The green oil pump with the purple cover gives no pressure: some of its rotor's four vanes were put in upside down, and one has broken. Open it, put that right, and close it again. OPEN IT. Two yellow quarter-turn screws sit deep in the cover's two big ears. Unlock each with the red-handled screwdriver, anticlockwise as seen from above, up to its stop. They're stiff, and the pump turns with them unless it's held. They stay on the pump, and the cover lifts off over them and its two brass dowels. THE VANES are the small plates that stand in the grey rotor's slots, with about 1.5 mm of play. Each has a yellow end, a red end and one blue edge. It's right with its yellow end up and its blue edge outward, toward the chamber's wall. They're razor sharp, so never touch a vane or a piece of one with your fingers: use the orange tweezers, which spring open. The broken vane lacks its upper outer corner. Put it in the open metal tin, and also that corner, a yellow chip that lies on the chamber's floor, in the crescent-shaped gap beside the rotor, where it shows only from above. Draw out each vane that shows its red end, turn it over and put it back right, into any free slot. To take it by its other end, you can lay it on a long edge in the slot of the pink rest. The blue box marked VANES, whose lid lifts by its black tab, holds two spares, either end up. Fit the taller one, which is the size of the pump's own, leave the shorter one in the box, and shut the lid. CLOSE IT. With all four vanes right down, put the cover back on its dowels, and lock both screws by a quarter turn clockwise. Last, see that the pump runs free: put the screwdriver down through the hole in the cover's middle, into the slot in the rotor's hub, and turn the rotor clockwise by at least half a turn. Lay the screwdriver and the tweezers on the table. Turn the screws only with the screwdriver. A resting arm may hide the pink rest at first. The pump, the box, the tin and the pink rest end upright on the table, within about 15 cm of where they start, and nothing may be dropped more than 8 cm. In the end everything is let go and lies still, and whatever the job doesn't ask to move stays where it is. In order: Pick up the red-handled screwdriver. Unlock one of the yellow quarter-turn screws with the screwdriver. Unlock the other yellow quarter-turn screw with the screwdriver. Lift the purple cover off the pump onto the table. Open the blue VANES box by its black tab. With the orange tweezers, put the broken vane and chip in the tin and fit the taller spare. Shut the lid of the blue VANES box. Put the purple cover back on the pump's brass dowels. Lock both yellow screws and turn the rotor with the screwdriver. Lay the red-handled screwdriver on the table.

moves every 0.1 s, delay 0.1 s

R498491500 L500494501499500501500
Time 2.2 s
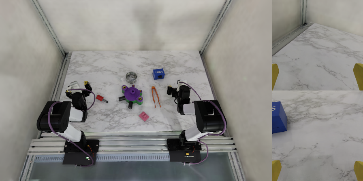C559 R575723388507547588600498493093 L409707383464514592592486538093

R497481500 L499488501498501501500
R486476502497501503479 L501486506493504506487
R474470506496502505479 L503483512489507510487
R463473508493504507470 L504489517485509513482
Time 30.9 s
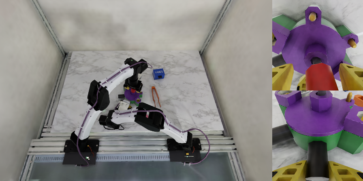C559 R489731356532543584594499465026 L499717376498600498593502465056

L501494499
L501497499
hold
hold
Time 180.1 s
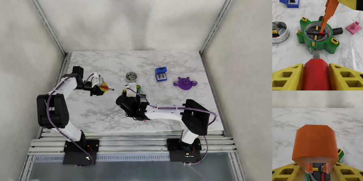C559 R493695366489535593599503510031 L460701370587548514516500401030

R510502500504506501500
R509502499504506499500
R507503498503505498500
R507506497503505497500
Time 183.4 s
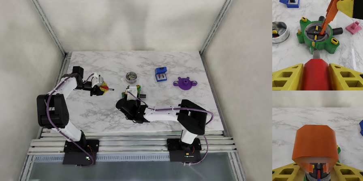C559 R495700365494534594600500507031 L460701370587548514516500401030

R497511500498499497500
R497511501498499497500
R497509501
R497507501
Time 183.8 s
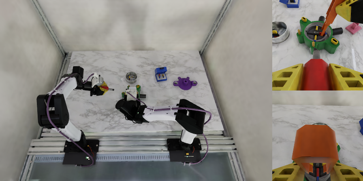C559 R495702365495535594600497507031 L460701370587548514516500401030

R497504500
R497503500
R497503500
R497503501
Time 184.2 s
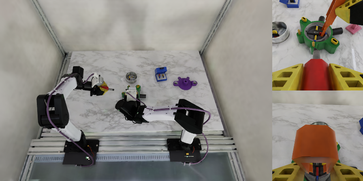C559 R495703365495535594600496507031 L460701370587548514516500401030

R497502500
R497500501
R498498501
R498498501
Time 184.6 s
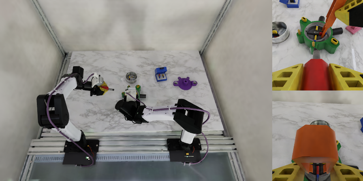C559 R495704364495536593600496507031 L460701370587548514516500401030

R499498501
R499497501
R499497501
R499497501
R499498501
R499498501
R499498501
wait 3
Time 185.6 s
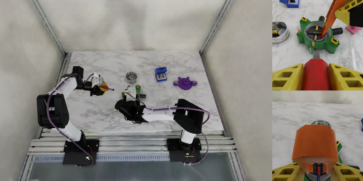C559 R494704365494536593600496508031 L460701370587548514516500401030

hold
R500500500500501500469
R500500500500501500469
R500501500500500500478
R501501500500500500478
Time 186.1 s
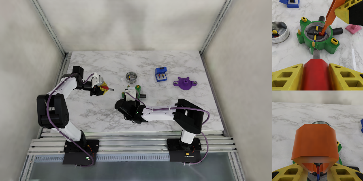C559 R494703365495536593600496507023 L460701370587548514516500401030

R501501500500500500477
R501496499501500501490
R501491498502500501490
R502485497503499501490
R502480496504499501490
R502474496505499502490
R503469495506499503490
R504464495507499503490
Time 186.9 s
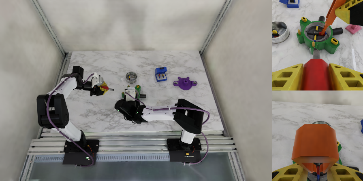C559 R494702364494535593599494508023 L460701370587548514516500401030

R504460495508500504490
R504460495507500504490
R504460496506501504490
R504463498505501504490
